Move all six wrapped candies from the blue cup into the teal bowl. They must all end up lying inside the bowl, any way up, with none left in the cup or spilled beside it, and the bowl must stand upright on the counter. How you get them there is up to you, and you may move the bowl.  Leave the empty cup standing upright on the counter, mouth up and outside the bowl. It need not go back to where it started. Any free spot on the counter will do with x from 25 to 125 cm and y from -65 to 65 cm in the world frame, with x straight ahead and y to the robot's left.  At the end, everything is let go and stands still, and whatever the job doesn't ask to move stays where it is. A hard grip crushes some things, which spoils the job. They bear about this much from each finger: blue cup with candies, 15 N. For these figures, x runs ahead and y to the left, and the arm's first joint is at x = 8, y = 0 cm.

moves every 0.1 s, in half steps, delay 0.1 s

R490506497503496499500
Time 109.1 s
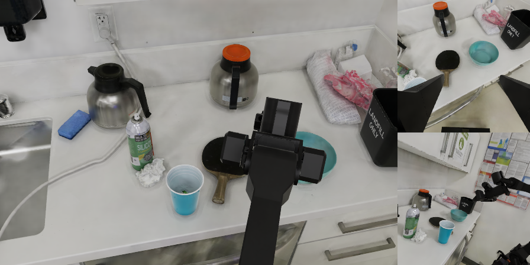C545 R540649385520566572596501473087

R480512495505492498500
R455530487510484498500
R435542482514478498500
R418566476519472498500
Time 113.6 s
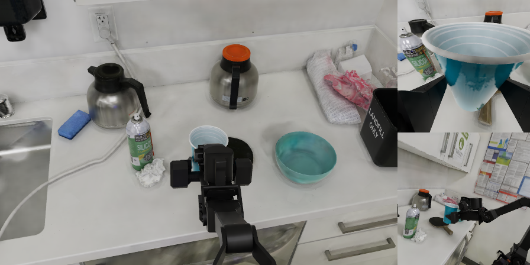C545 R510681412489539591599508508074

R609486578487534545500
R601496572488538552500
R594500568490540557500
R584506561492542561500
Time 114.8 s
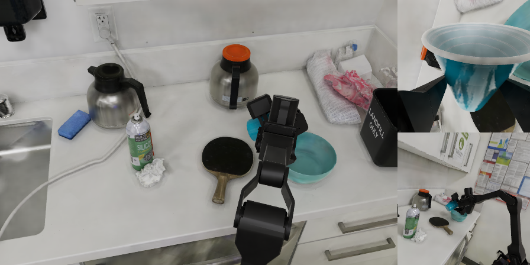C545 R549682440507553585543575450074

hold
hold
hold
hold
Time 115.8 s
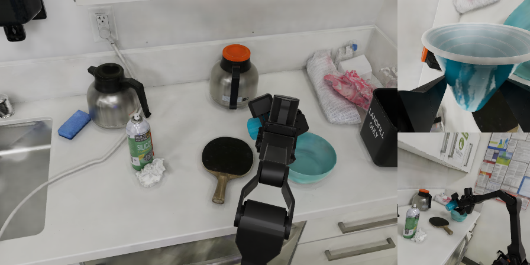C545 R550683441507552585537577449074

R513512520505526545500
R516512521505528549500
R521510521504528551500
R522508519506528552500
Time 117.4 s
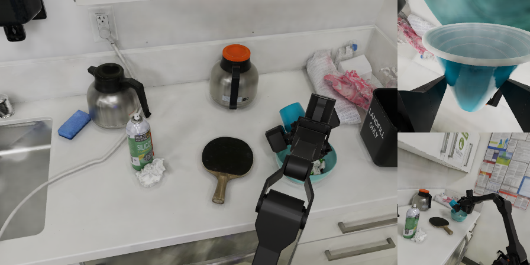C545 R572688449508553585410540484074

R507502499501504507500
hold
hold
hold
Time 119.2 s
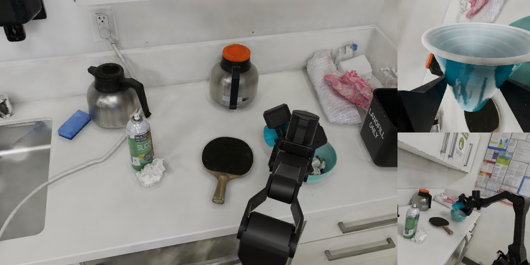C545 R558680429514543589551574456074

R448524432491468400500
R448548428492474407500
R445566426493478414500
R457592441495486442500
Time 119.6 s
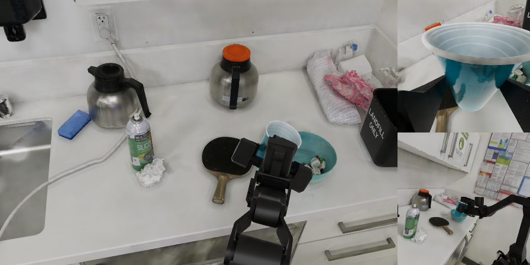C545 R548686416519537591593522472074

R472602462497492465500
R490582480499498488500
R495556491
R499534497
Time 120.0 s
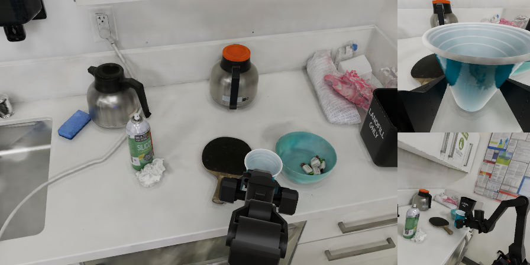C545 R543702409521533592598500478074

R499526497
R501514498
R498506499
hold
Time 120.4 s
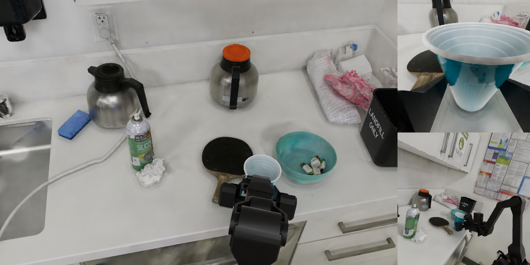C545 R543706408521533592598500478074

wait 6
R499500497500500500512
R500498496500500500512
R499498493500500500508
R498498490
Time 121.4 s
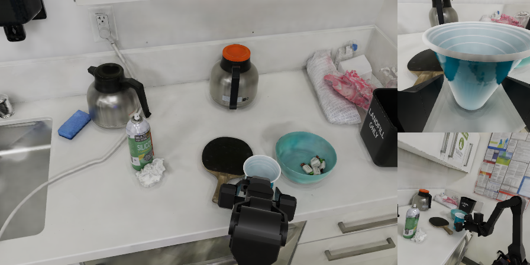C545 R543706408521534592598500478088

R493492465496500500500
R487480445
R484448432485500504500
R483422429472500506500
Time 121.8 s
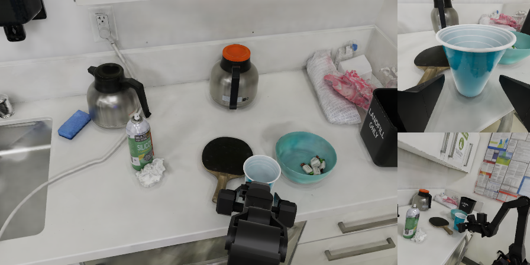C545 R541702400521535591598500478085

R488402447463500508500
R491396464457500510500
R496388485463500508500
R498404490463500508500
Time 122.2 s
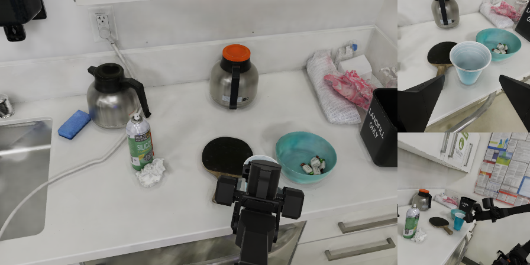C545 R539683391517559579598501478085

R499432497472500506500
R500456500482500505500
R500484500492500503500
R500494500
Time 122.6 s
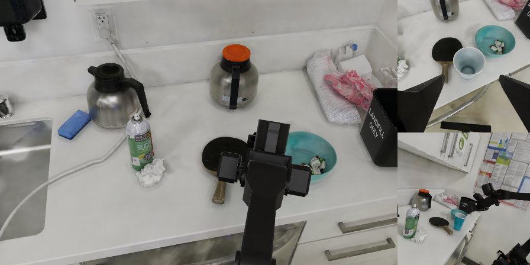C545 R539670391515572568597501478085

hold
hold
hold
hold
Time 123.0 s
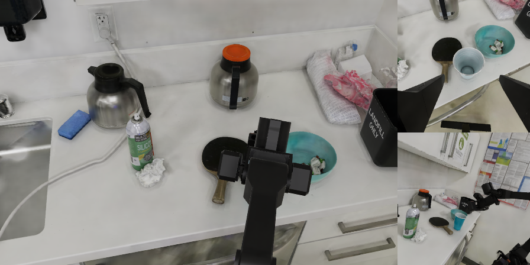C545 R539670391515572567597501477085

hold
hold
hold
hold
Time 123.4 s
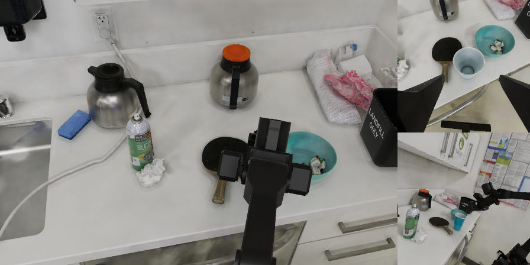C545 R539670391515572567597501477085

hold
hold
hold
hold
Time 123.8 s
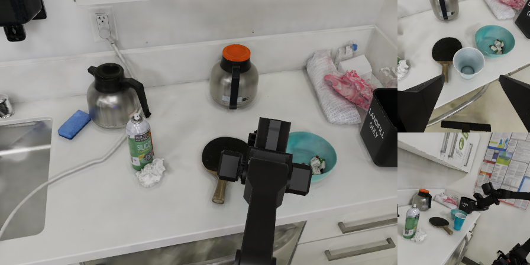C545 R539670391515572567597501477085

hold
hold
hold
hold
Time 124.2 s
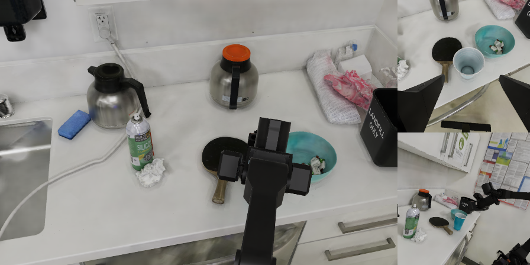C545 R539670391515572567597501477085

done
